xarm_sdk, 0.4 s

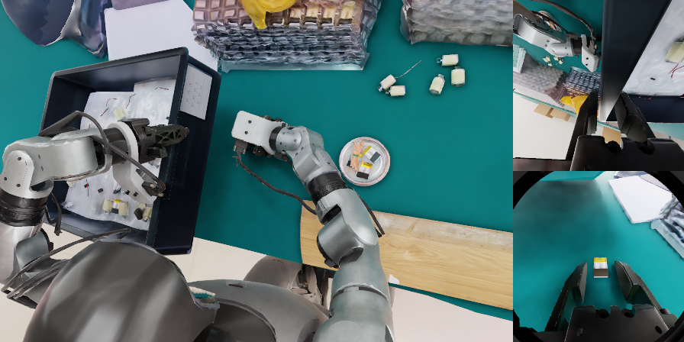R 310 127 10, 23 85 -48, 97 -26 0, 40. L 262 156 219, 39 -27 -88, 7 96 -27, 20. Camera 150 -172 703, 11 36 -93, 9 -93 -35
right.set_servo_cartesian([309.5, 127.2, 10.1, 179.5, -61.2, 75.3])
right.set_gripper_position(421)
left.set_servo_cartesian([262.3, 156.2, 218.9, -163.0, 23.5, -177.5])
left.set_gripper_position(207)

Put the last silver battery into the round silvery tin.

right.set_servo_cartesian([309.2, 127.6, 6.2, 179.5, -61.6, 75.7])
right.set_gripper_position(419)
left.set_servo_cartesian([262.4, 156.3, 219.0, -163.0, 23.5, -177.4])
left.set_gripper_position(0)
